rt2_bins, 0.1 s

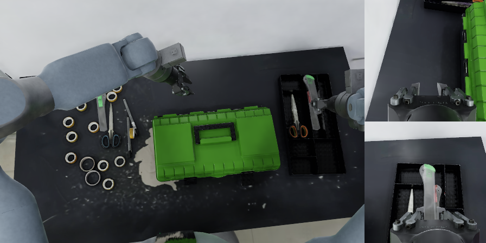R 457 -490 76, 38 -2 -93, -5 -100 0, 24. L 544 -89 98, 5 -47 -88, -100 -9 0, 37. Camera 145 -18 1014, 30 -3 -95, -11 -99 0

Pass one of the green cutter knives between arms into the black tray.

0 124 126 127 128 129 124 255 128 128 128 128 128 128 164
